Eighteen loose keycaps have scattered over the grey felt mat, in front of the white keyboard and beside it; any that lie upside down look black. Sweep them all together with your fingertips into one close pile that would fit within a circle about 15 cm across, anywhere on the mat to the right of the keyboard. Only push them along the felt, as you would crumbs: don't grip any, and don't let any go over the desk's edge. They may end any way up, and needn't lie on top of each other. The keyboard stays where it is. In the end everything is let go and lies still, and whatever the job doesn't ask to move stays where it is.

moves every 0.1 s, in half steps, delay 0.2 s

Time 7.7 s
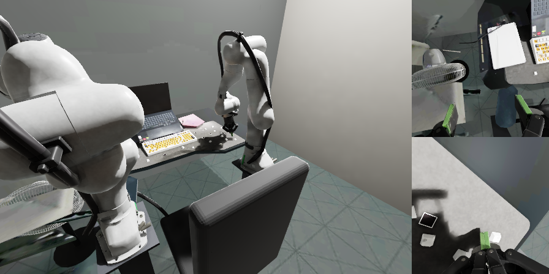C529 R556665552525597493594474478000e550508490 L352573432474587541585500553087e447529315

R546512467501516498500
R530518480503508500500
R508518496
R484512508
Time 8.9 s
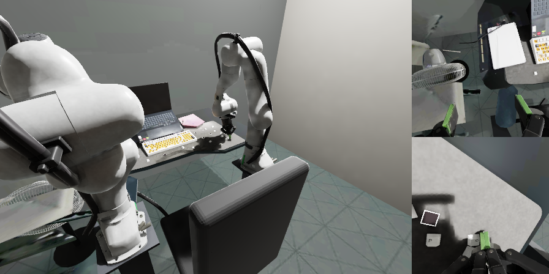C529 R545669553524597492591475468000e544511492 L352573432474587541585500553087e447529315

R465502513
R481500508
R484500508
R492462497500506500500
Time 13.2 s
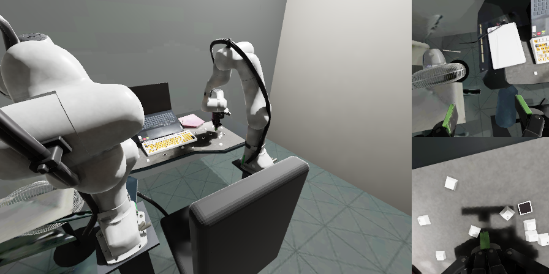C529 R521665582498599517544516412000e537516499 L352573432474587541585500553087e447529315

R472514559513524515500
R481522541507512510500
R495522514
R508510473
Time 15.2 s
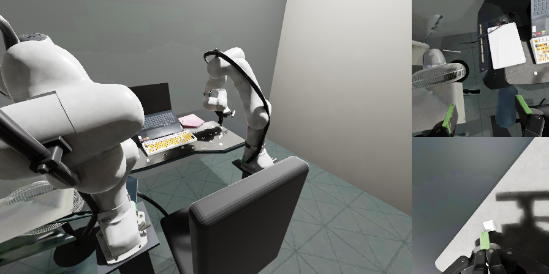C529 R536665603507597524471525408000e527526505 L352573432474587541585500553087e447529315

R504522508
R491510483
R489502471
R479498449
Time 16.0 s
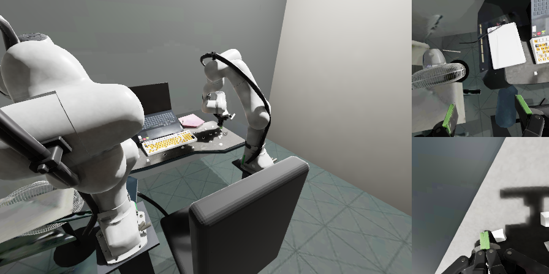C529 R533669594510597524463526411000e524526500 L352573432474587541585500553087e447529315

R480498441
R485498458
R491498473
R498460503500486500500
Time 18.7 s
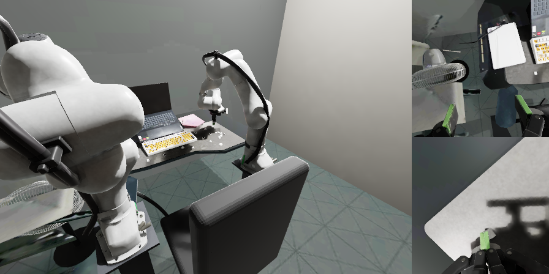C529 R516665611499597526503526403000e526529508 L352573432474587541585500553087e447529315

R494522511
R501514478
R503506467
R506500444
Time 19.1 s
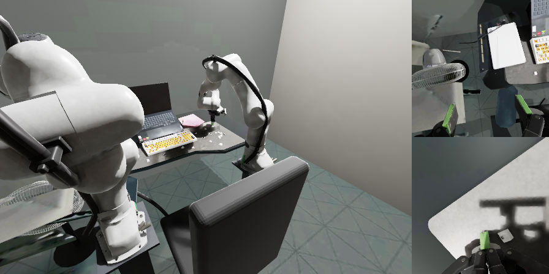C529 R514669614498597525508525404000e526531511 L352573432474587541585500553087e447529315

R505498431
R506498426
R508500431
R507500432
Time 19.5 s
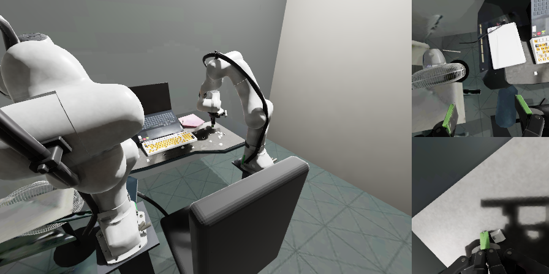C529 R515669602498597525508525404000e528527507 L352573432474587541585500553087e447529315

R507500429
R508498428
R507498442
R506500456
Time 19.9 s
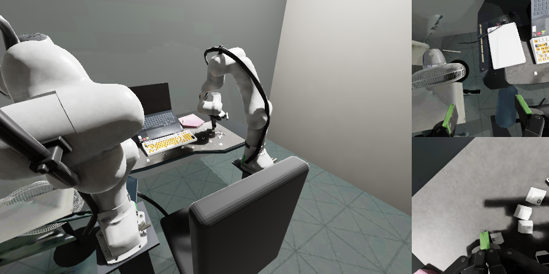C529 R516669587498597525508525404000e530522502 L352573432474587541585500553087e447529315

R493488502500486500500
R483474535500472500500
R465476552497468500500
R455492541497468500500
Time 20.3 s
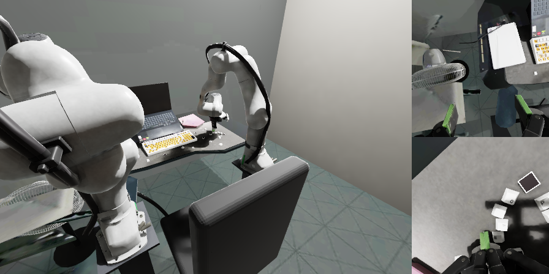C529 R514666586495596526518526405000e532520500 L352573432474587541585500553087e447529315

R442506536500470500500
R445510538501470498500
R460506535498476499500
R468502526500482500500
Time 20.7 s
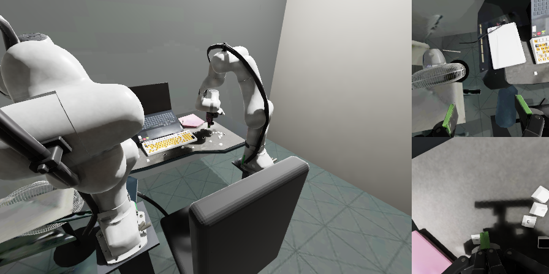C529 R504665594490597523540526412000e533521504 L352573432474587541585500553087e447529315

R465508526500478500500
R453516535502472501500
R469522527500484500500
R493524510
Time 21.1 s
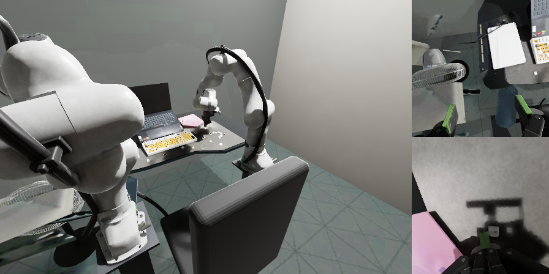C529 R495666600485597521555526421000e532525508 L352573432474587541585500553087e447529315

R510516480
R516506472
R535502454
R541498443
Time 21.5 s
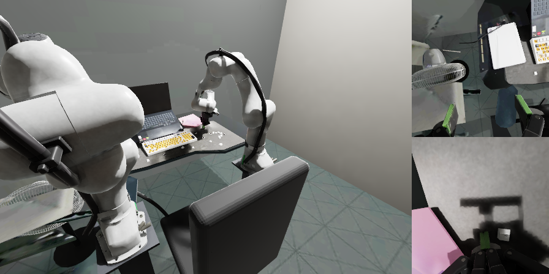C529 R496669599485597521556525421000e532526511 L352573432474587541585500553087e447529315

R541500443
R537500448
R537502448
R540500445
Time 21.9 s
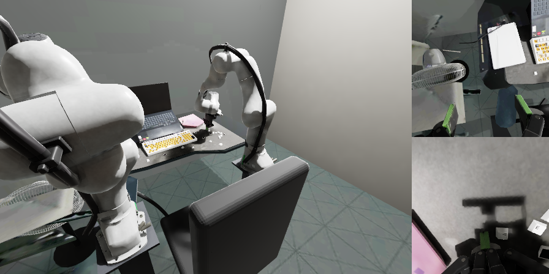C529 R504669588485597521556525421000e537521508 L352573432474587541585500553087e447529315

R541500443
R532500459
R522500471
R494494495496492495500
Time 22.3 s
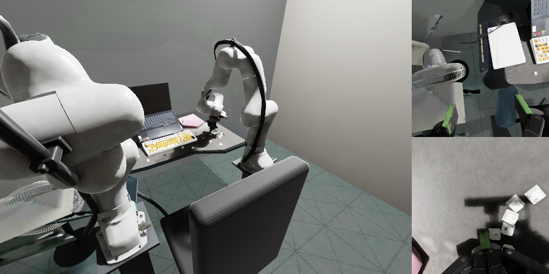C529 R511669578485597521556526421000e542518506 L352573432474587541585500553087e447529315

R484488505496488492500
R467476517492484484500
R457484513492480481500
R444494507487480480500
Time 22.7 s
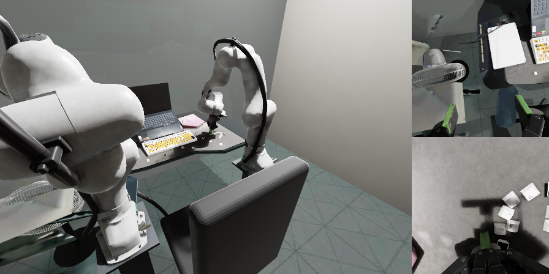C529 R508666578488598517565521426000e539517502 L352573432474587541585500553087e447529315

R438506502491480483500
R444508504491482483500
R439502504489482484500
R439500504487480485500
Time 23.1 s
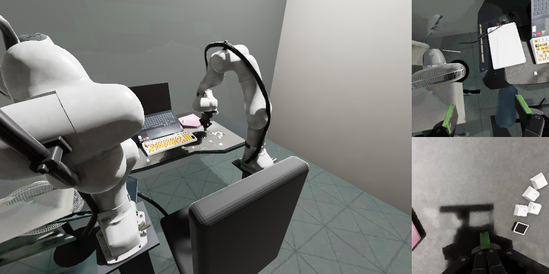C529 R495665579499600509577506437000e531520499 L352573432474587541585500553087e447529315

R441502505487480485500
R445502503488482486500
R463504502493490490500
R475502503495492494500
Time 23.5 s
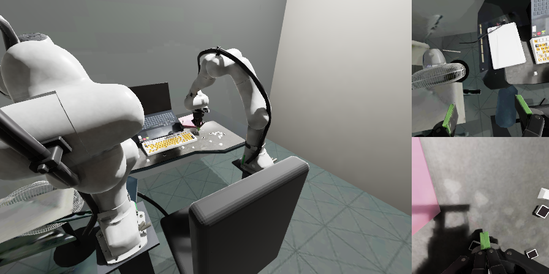C529 R482665579508600500586493449000e525525500 L352573432474587541585500553087e447529315

R478502503495490494500
R482502501496494495500
R484504501496496495500
R484504501495494496500
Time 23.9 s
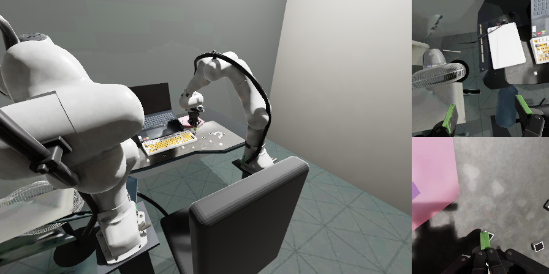C529 R477665579513599497588487454000e521529501 L352573432474587541585500553087e447529315

R479502501495494496500
R483504502495496496500
R487504500498496496500
R487502500498496496500
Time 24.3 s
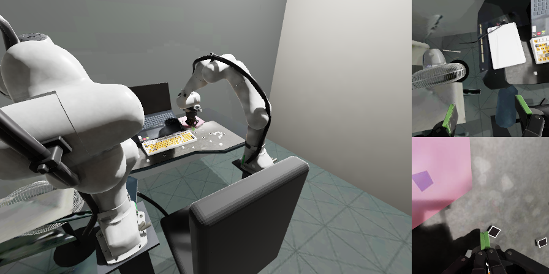C529 R473665579515599494589484458000e519532502 L352573432474587541585500553087e447529315

R487502500498494496500
R489504501495496496500
R493504502
hold
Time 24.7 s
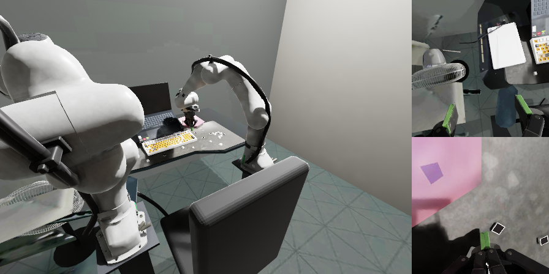C529 R471665579517598493590481462000e518533503 L352573432474587541585500553087e447529315

hold
R498502496
hold
hold
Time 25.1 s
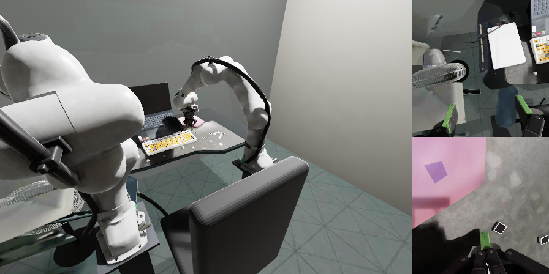C529 R470665579518598492590481462000e517535504 L352573432474587541585500553087e447529315

hold
R502514501
R503528502503502500500
R516524495
R528510486
R548494477
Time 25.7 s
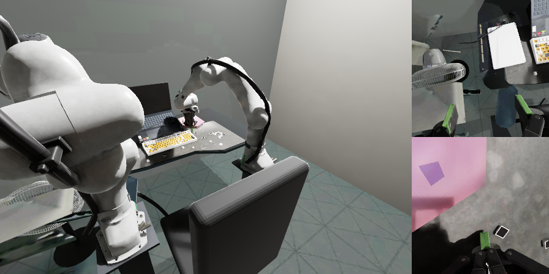C529 R472670579518598493590481461000e517534503 L352573432474587541585500553087e447529315

R562494475
R568498471
R563498470
R565496472
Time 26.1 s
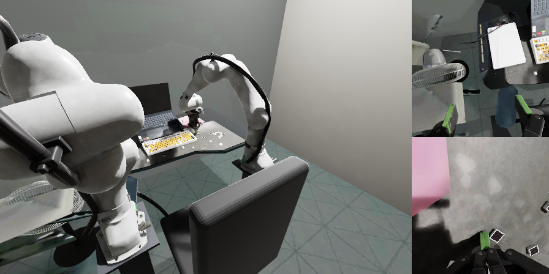C529 R483669574518598493590481460000e521529501 L352573432474587541585500553087e447529315

R565498472
R565498472
R563498470
R565496472
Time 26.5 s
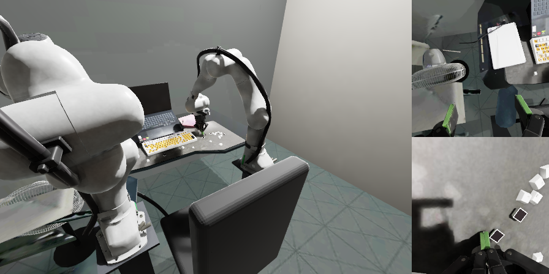C529 R497669568518598493590481460000e527523499 L352573432474587541585500553087e447529315

R550496478
R535498484
R492486494497486508500
R459472501495474514500
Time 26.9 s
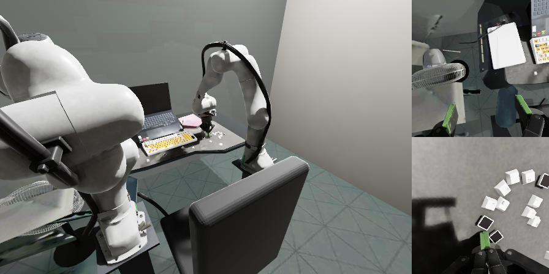C529 R507669563517598493590481460000e533518497 L352573432474587541585500553087e447529315

R448474475493476515500
R463492446493478512500
R469504436496480512500
R467500442499480512500
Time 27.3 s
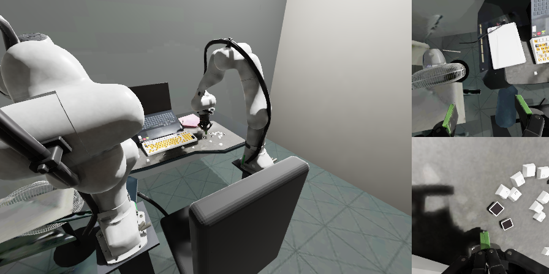C529 R499665558510599491597488478000e537515495 L352573432474587541585500553087e447529315

R464496442499480512500
R465498440497480513500
R462500445497480513500
R457500451499478512500
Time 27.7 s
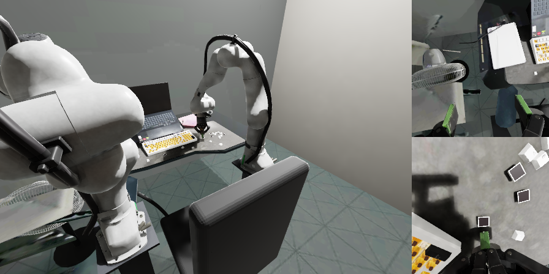C529 R492665545503600491600497493000e539513492 L352573432474587541585500553087e447529315

R451498452499480512500
R449498455499480512500
R444498462500478513500
R443498466500480513500
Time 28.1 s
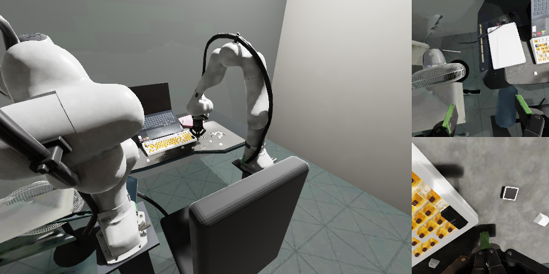C529 R482665535496599490599505509000e539513490 L352573432474587541585500553087e447529315

R443502466500480513500
R442502468500480513500
R440500466500480513500
R440500466500480513500
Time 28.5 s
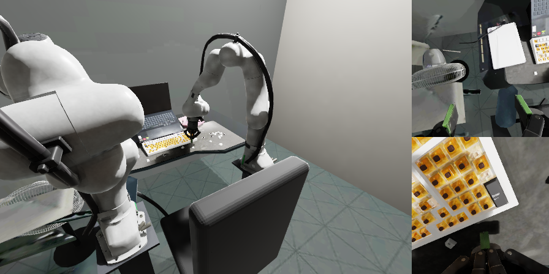C529 R470665528488599490596514525000e536513489 L352573432474587541585500553087e447529315

R446500471500482510500
R454502475501486508500
R463502479501488508500
R480500490501492506500
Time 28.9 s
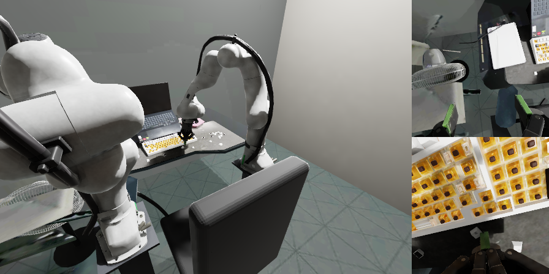C529 R459665521483598488591521537000e534515489 L352573432474587541585500553087e447529315

R483500492499494504500
R480498493500494503500
R477500487500494503500
R482502491500494503500
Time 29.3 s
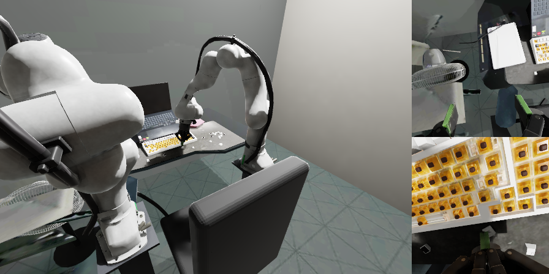C529 R454665518480597488587524542000e532516489 L352573432474587541585500553087e447529315

R485502493500494503500
R485500493500496503500
R485498493502496504500
R486500492502496504500
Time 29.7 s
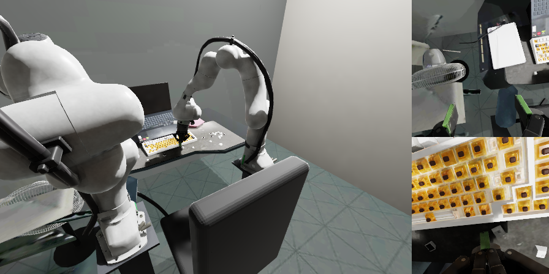C529 R452665517479597488586525545000e531516489 L352573432474587541585500553087e447529315

R491502495
hold
hold
hold
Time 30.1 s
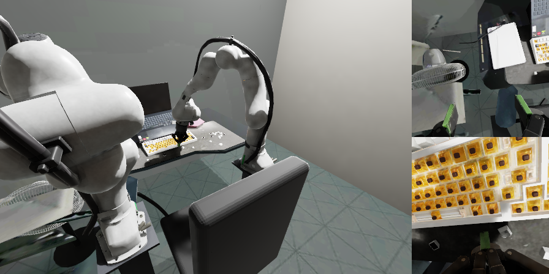C529 R450665516477597488585525547000e531517489 L352573432474587541585500553087e447529315

hold
hold
hold
hold
hold
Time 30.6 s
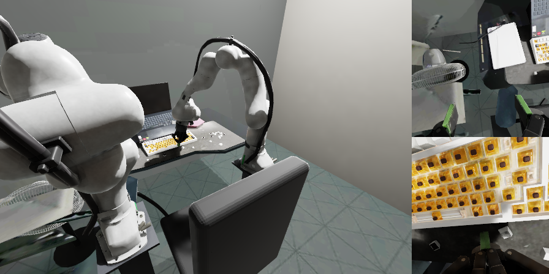C529 R450665516477597488584526547000e530517490 L352573432474587541585500553087e447529315

R501512498
R503526500
R515524509
R527510518
R548494527
R561494529
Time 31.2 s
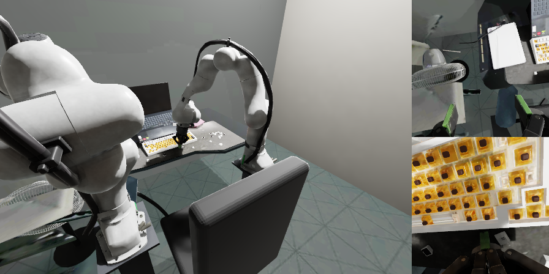C529 R453670518477597488585526547000e530518492 L352573432474587541585500553087e447529315

R564496529
R560498531
R560498531
R560498531
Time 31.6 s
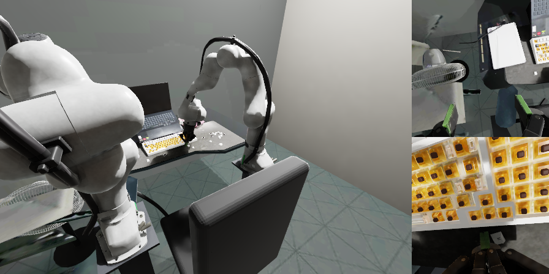C529 R465669524477597488585526547000e535516495 L352573432474587541585500553087e447529315

R561496529
R562496528
R562496528
R561498529
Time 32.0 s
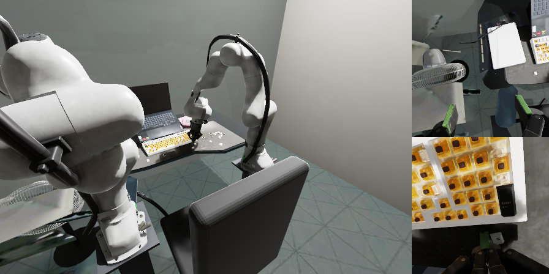C529 R478669531477597488585526547000e540514497 L352573432474587541585500553087e447529315

R561498529
R562498530
R562496530
R561496529
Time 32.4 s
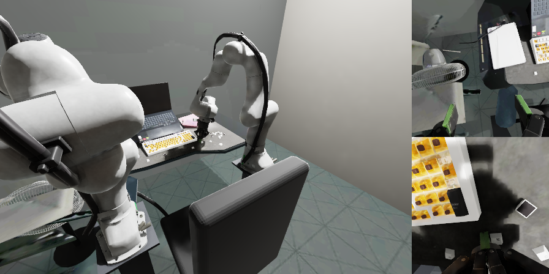C529 R491669538477597488585526547000e545512498 L352573432474587541585500553087e447529315

R561498529
R561498529
R558498530
R561498529
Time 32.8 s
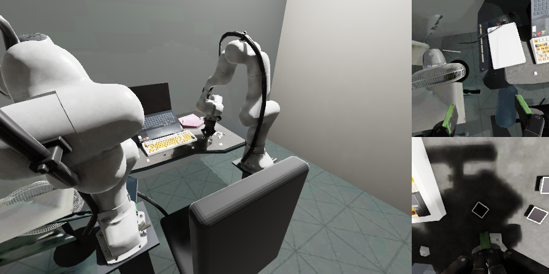C529 R503669545477597488585526547000e550511499 L352573432474587541585500553087e447529315

R562496530
R549496522
R532496514
R492486491501498496500
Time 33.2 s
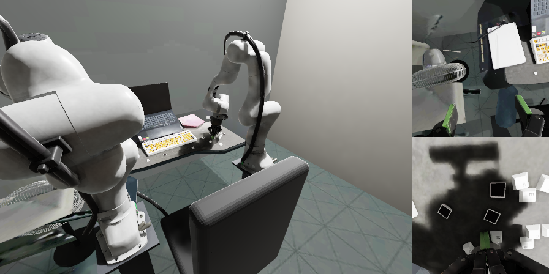C529 R516669551477597488585526547000e553511500 L352573432474587541585500553087e447529315

R466472476503496492500
R445476460506498492500
R447490457506500492500
R452504463505498491500
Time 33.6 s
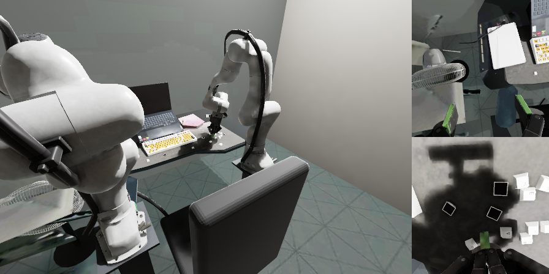C529 R509665547480597489584523549000e553509497 L352573432474587541585500553087e447529315

R447500467505498491500
R444500464505498494500
R447502464505498494500
R448502465505500494500
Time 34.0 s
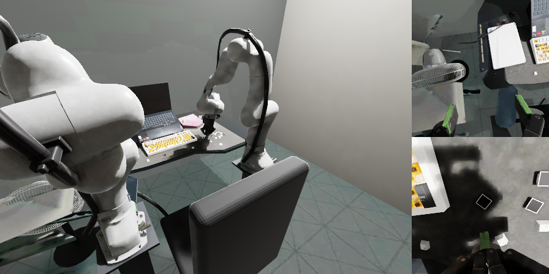C529 R498665539485599492584517551000e550509493 L352573432474587541585500553087e447529315

R447500467506500492500
R447500467506498492500
R446502466506498492500
R444502467505498494500
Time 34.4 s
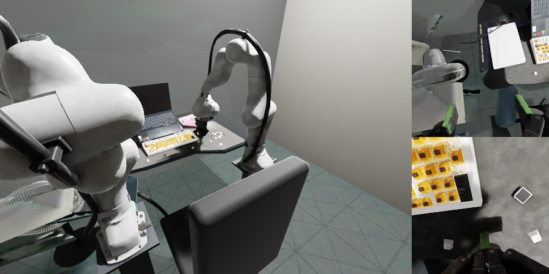C529 R486665531490599495584511553000e545510491 L352573432474587541585500553087e447529315

R447502467505498494500
R447500467505498494500
R447500467505500491500
R446500466505500491500
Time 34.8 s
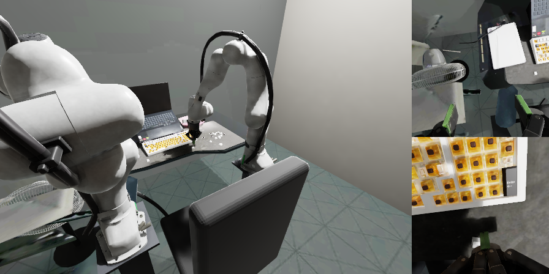C529 R474665524494600498584506555000e540512488 L352573432474587541585500553087e447529315

R444502467506498492500
R444502467505498494500
R447500467505498494500
R446498468505498494500
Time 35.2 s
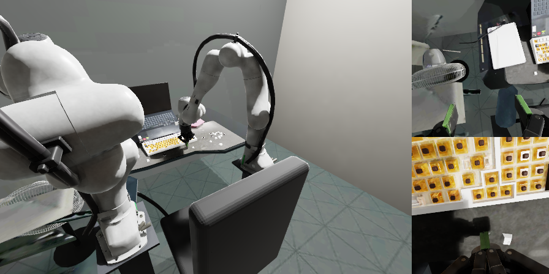C529 R462666515499600501583500556000e533514485 L352573432474587541585500553087e447529315

R444500467506498492500
R446500466506498492500
R444500467506500492500
R446498468505500494500
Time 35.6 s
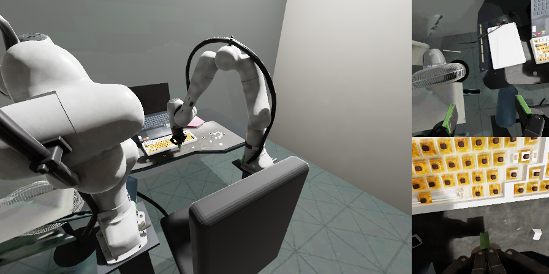C529 R450666507504600504582494557000e527518482 L352573432474587541585500553087e447529315

R445500470505498494500
R444500467506498492500
R443500466506498492500
R446498468505498494500
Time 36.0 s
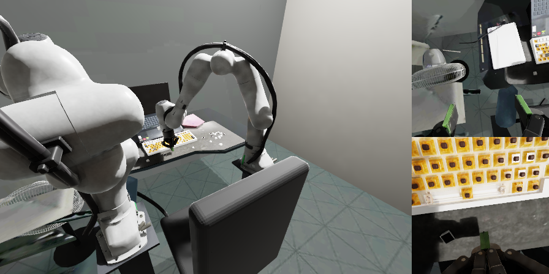C529 R439666500509599507581489558000e520522479 L352573432474587541585500553087e447529315

R468498483
R477500490502500497500
R477498487502500497500
R471498482504500495500
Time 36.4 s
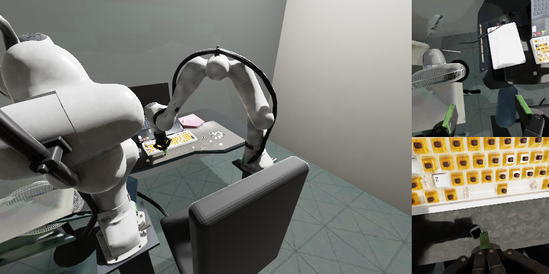C529 R431665495512599509580486559000e515527476 L352573432474587541585500553087e447529315

R478500486
R485500493
R488500496504498498500
R488498493
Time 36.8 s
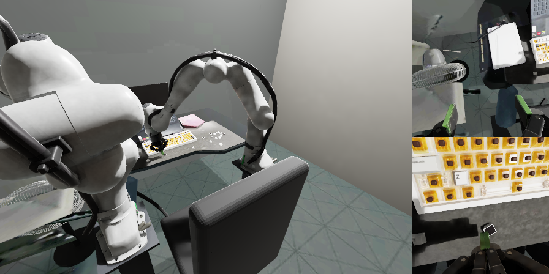C529 R426666492513599510579484559000e512530475 L352573432474587541585500553087e447529315

R486498492
R488498496
R490498497
R494500498
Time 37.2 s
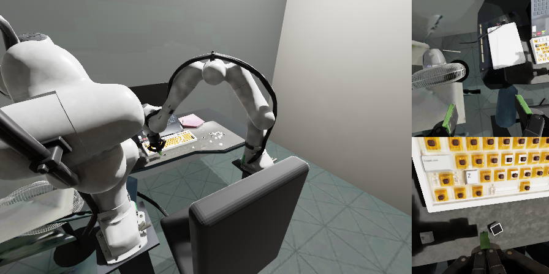C529 R424665490514598511578482559000e511531474 L352573432474587541585500553087e447529315

hold
hold
hold
hold
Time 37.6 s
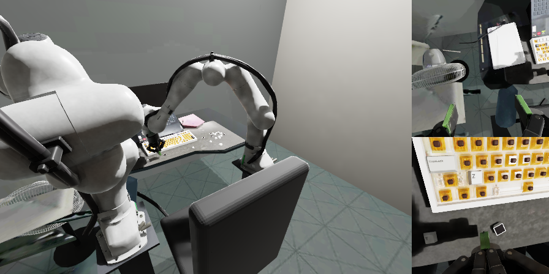C529 R423666490514598511579482559000e510532474 L352573432474587541585500553087e447529315

R499512502501500498500
R500526500
R511524509
R523508520
R544494534
R555496540
